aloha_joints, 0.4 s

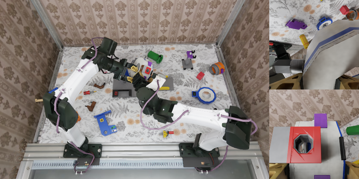R joints 66 79 54 11 61 51, 285 -27 284, 99 7 -13, -3 -79 -61, 56. L joints -25 98 97 -59 46 -94, 306 22 261, -3 -79 -61, 82 -36 44, 32. Camera -158 1 948, 49 3 -87, 0 -100 -3
[-0.442, 1.714, 1.691, -1.029, 0.802, -1.633, 0.34, 1.151, 1.387, 0.947, 0.186, 1.064, 0.889, 0.60]

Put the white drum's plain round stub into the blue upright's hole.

[-0.443, 1.716, 1.696, -1.031, 0.802, -1.633, 0.50, 1.149, 1.389, 0.941, 0.195, 1.064, 0.874, 0.17]
